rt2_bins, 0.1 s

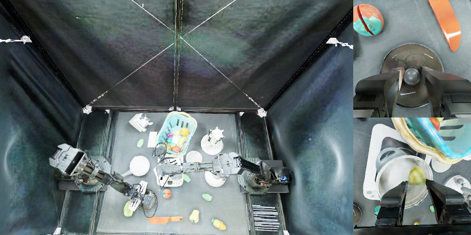R 30 4 99, 29 -27 -92, 32 -88 36, 33. L -139 147 29, -19 -44 -88, -92 39 1, 24. Camera -211 11 1255, 43 -2 -90, 1 -100 2

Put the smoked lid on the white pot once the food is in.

0 128 128 126 128 128 128 152 128 128 128 128 128 128 180
